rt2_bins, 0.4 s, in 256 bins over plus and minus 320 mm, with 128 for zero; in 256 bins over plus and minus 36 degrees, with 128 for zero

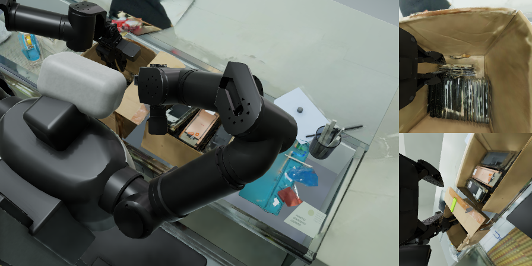R 369 29 305, 50 43 -75, -57 81 8, 83. L 442 287 91, 9 0 -100, -100 0 -9, 17. Camera -163 -460 1216, 42 27 -87, 54 -84 0

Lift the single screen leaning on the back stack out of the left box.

0 128 128 128 128 128 128 25 128 128 127 128 128 128 205
